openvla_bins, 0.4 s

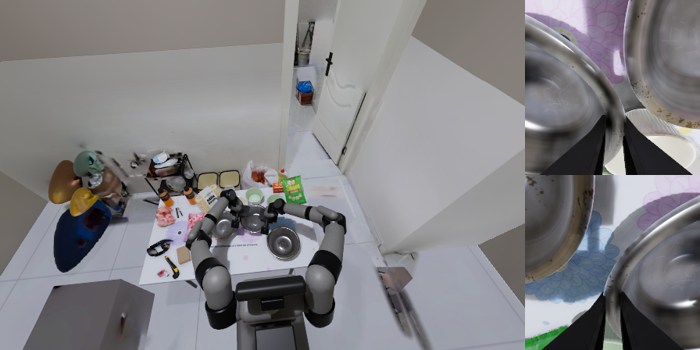R 37 272 1224, 4 54 84, -97 -17 16, 13. L -125 246 1256, 5 54 84, -97 -16 16, 15. Camera 1197, -3 -63 -78

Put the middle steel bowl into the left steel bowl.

104 108 101 128 123 121 0 102 111 98 128 123 121 0
